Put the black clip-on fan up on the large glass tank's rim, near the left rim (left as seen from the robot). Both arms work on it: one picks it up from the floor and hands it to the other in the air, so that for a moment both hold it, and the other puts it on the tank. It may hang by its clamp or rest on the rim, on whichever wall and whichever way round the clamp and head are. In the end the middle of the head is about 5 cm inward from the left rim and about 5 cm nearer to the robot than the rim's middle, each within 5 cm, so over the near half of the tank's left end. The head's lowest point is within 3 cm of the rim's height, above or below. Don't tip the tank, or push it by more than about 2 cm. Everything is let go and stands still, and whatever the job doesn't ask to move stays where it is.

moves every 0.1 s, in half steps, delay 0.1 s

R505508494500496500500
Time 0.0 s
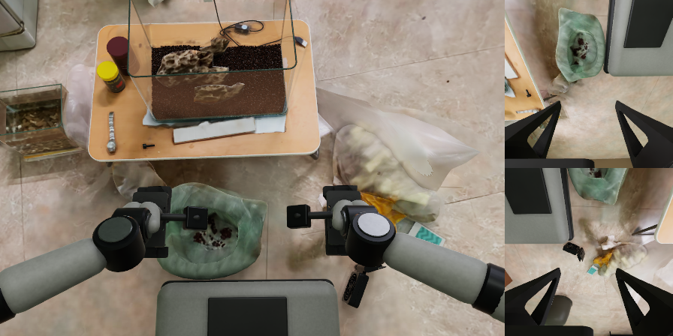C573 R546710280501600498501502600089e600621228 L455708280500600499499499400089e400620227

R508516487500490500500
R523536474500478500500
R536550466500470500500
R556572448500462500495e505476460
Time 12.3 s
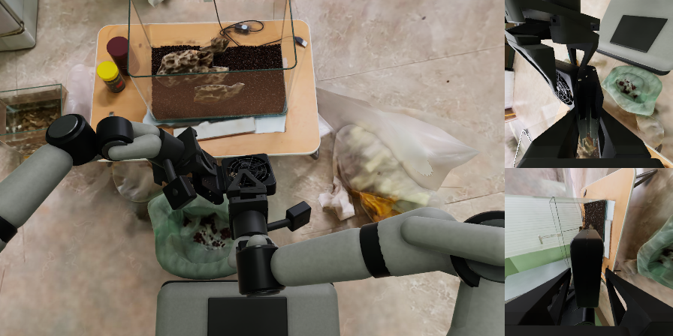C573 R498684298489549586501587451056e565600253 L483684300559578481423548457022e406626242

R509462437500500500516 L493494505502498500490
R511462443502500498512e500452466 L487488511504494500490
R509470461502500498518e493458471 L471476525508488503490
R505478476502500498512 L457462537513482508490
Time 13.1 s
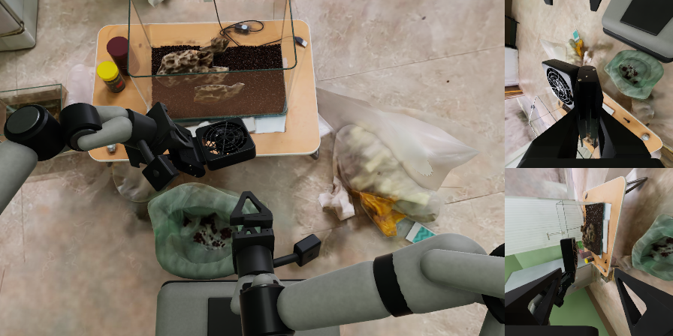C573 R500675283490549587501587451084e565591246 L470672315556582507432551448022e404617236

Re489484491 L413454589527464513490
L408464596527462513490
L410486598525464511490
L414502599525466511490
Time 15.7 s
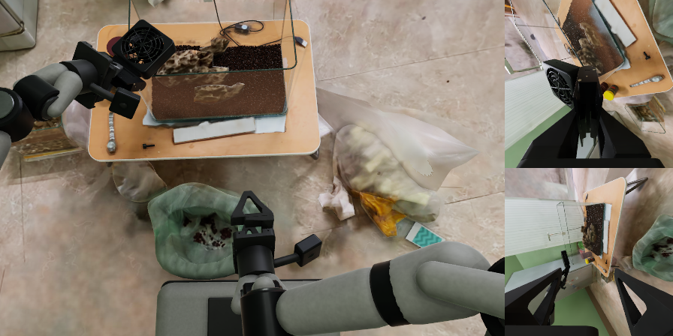C573 R501675283490548587501587451084e562586244 L436675353528578556451562438022e405622240

L508530503
L512536499500500500490
L508532499
L504526496
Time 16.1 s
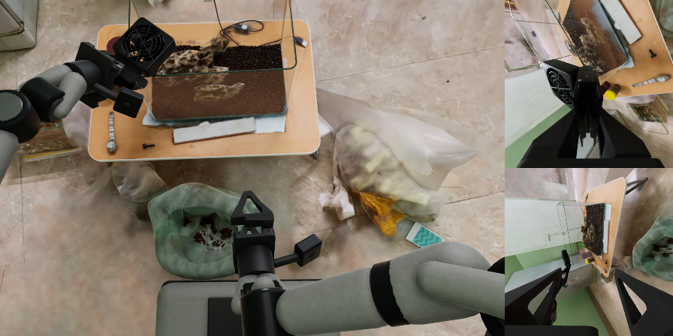C573 R501675283490548587501587451084e562586244 L437678355526577559452563439022e405623241

L508516497498502500520
L506508499498502500520
L504506496498502500517
L502506496
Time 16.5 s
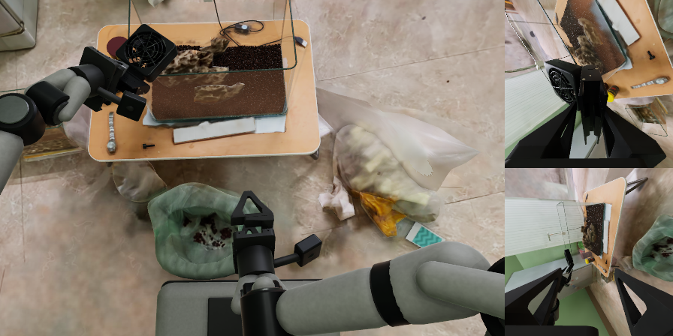C573 R501675283490548587501587451084e562586244 L437680355526577558452563439038e405624241

L502508496
L502510496
L500508496
L499498490
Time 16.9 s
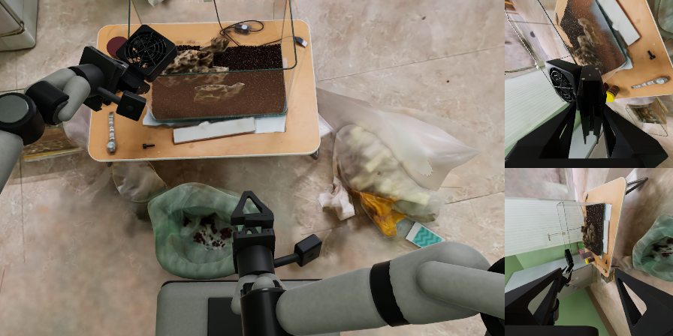C573 R501675283490548587501587451084e562586244 L437680355527577558452563439039e405624241

L496488483
L490462469500500500506
L477440457500498500506
L469430452502498502511
L466432450500498502508
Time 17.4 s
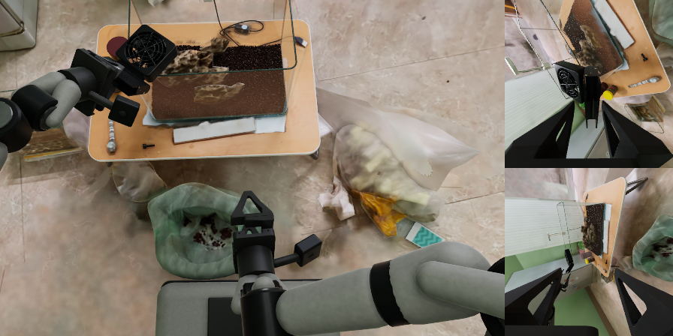C573 R501675283490548587501587451084e562586244 L436672348528576558451563440046e403618235

L476456461498498502512
L483472474498500502509
L496492485498500500505
L501502490
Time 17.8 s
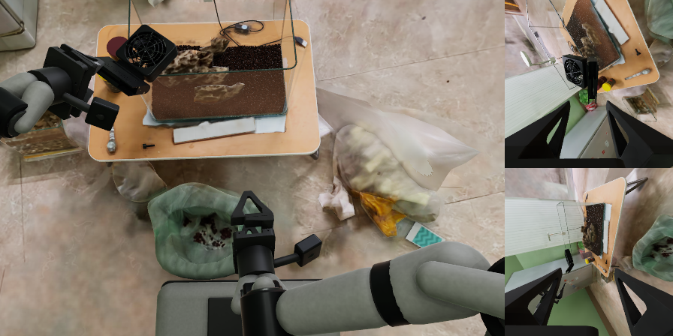C573 R501675283490548587501587451084e562586244 L432662343527576559451564440059e401611228

L501504494
L500504496
L500504496
L500504496
L500502496
hold
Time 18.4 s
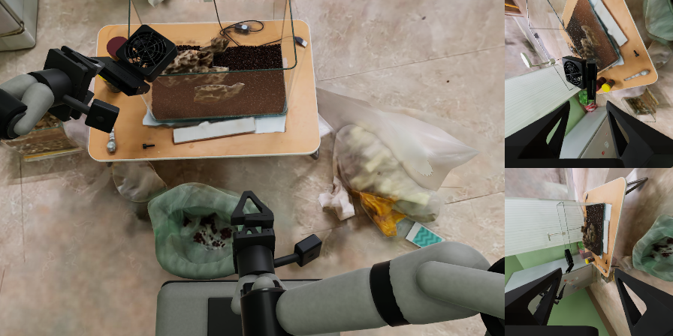C573 R501675283490548587501587451084e562586244 L432662342527577558451563440060e401611228

hold
hold
hold
hold
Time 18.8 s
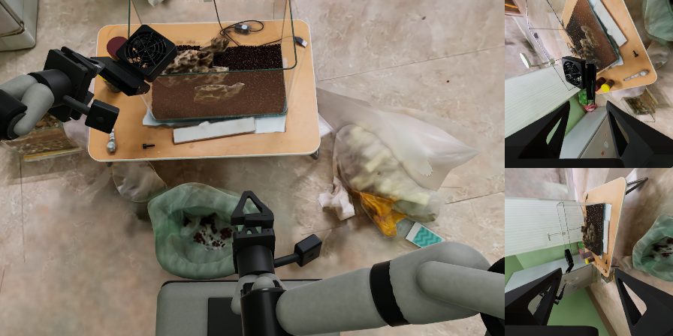C573 R501675283490548587501587451084e562586244 L432662342527577558451563439060e401611227

hold
hold
hold
hold
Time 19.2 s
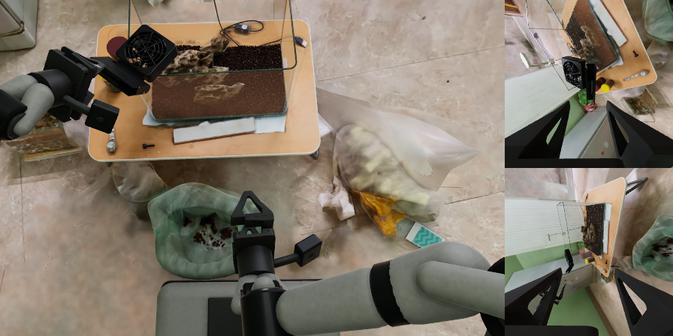C573 R501675283490548587501587451084e562586244 L432662342527577558452563439060e401611227

hold
hold
hold
hold
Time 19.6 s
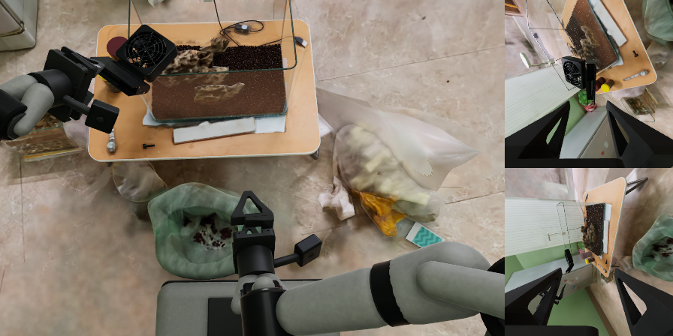C573 R501675283490548587501587451084e562586244 L432662342527577558452563439060e401611227

done
